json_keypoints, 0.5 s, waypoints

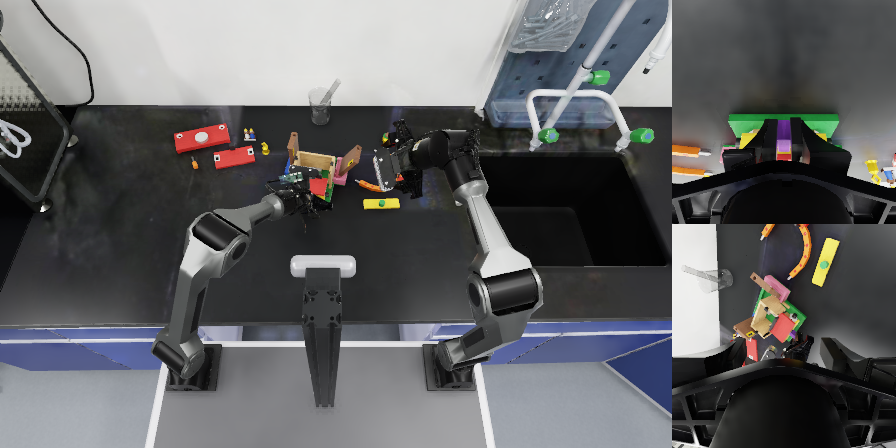R 375 -157 307, 47 33 -82, -80 -25 -55, 76. L 448 49 35, 49 -9 -86, 19 98 0, 11. Camera -199 -12 1038, 50 -2 -87, -1 -100 2
{"right": {"points": [318.3, -196.1, 405.5, 412.7, -145.1, 333.7, 336.7, -168.6, 280.6]}, "left": {"points": [388.8, 59.7, 139.1, 451.1, 63.9, 35.5, 445.3, 33.2, 35.4]}}

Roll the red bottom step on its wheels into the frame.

{"right": {"points": [318.4, -196.1, 405.6, 413.0, -145.0, 333.9, 336.3, -168.6, 280.5]}, "left": {"points": [409.1, 55.6, 140.1, 470.3, 54.5, 36.4, 466.7, 34.8, 36.4]}}
